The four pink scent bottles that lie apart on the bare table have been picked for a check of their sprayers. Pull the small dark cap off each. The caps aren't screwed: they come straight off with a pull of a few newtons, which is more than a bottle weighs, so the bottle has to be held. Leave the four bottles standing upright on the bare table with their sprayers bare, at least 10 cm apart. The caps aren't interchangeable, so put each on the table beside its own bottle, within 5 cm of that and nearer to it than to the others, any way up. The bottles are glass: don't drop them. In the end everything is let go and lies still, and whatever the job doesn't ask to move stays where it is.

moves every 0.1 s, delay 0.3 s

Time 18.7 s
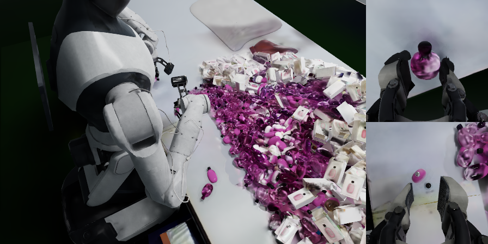C555 R491695429476568570596507527034e482672313 L455713483517599498477502403038e393602505

R472492549500500503500 L516496486491502465490
R472492549e500499546 L514503488490503467490
R473494549499500500500e500496546 L513507489491504467490
R474497549498500495500 L510509491491505469490
R483498531499499496500 L502508493493504481490
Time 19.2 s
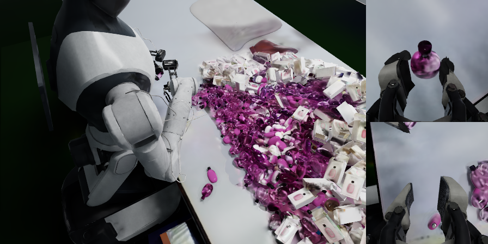C555 R479692450474566571596511525034e479674332 L466707477570570484476502403037e379600500

R483499531498499495500 L501509495493505479490e533536506
R489505527497500493500 L503504497493504480490e526536501
R487504524499499493500 L498508497494503487490
R496505510499500496500 L498504499497502495490
R497501504 L499503500
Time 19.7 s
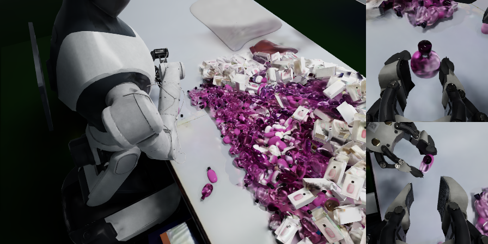C555 R470692468480570568597503525034e478672348 L470708474591530471469501405037e395610506

hold
hold
hold
hold
hold
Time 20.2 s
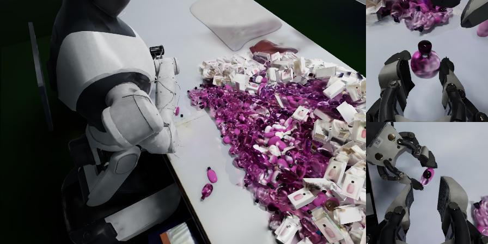C555 R469693471482571568597500525034e477671353 L469709474592525469468500405037e399616505

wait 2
R500504504
R500508507
R499512509
R498514510
R498514508
R499512506
R499508504e507498501
R499505503e509498501
